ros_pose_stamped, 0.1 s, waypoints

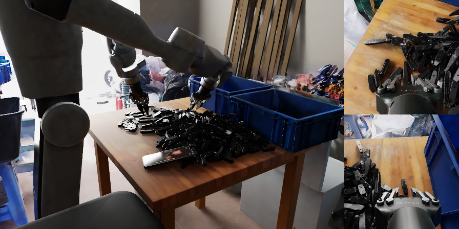R 610 62 27, 3 61 -79, 100 -5 0, 32. L 382 127 27, 35 14 -93, 39 -92 0, 27. Camera -120 -971 448, 48 81 -34, 86 -51 -1
right_pose: {position: {x: 0.6101, y: 0.0621, z: 0.0266}, orientation: {x: -0.684, y: -0.654, z: -0.236, w: 0.223}}
right_gripper: {position: 0.0325}
left_pose: {position: {x: 0.3821, y: 0.1268, z: 0.0269}, orientation: {x: -0.962, y: -0.193, z: -0.188, w: 0.036}}
left_gripper: {position: 0.0272}

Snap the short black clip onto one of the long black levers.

right_pose: {position: {x: 0.6091, y: 0.0654, z: 0.0172}, orientation: {x: -0.685, y: -0.653, z: -0.235, w: 0.223}}
right_gripper: {position: 0.0311}
left_pose: {position: {x: 0.3815, y: 0.1273, z: 0.0179}, orientation: {x: -0.963, y: -0.191, z: -0.186, w: 0.037}}
left_gripper: {position: 0.0269}
